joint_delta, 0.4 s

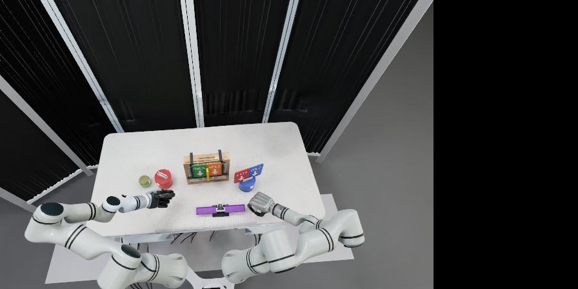R joints 14 -67 15 -93 -128 37 7, 261 -241 22, -34 33 -88, 70 71 0, 0, tips -12 101 98, -31 107 128, -29 87 77, -41 86 60, -60 81 54. L joints -40 -49 -21 -117 5 3 -27, 320 128 176, 25 -96 14, 58 3 -81, 0, tips 13 98 101, 39 103 131, 36 84 80, 49 85 63, 64 81 53. Camera -121 -46 1233, 55 -2 -83, -6 -100 -1

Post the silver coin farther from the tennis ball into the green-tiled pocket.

Rt500500500i500500500l500500500 L444572498451537572543500t500500500l500500500
